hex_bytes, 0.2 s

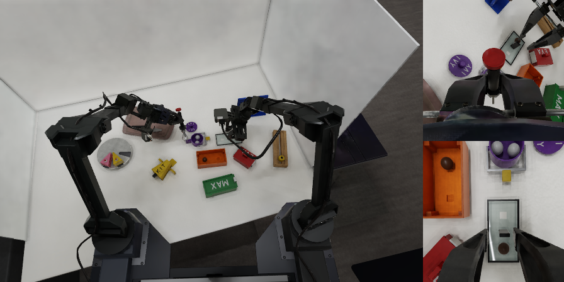R 64 883 504, -39 92 -4, -10 1 100, 30. L -131 807 525, 72 68 13, 57 -48 -66, 13. Camera 942, -1 88 47, 100 1 0

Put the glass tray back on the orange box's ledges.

7E18088098047E67ED8E07EC7547D78417D7639FEE
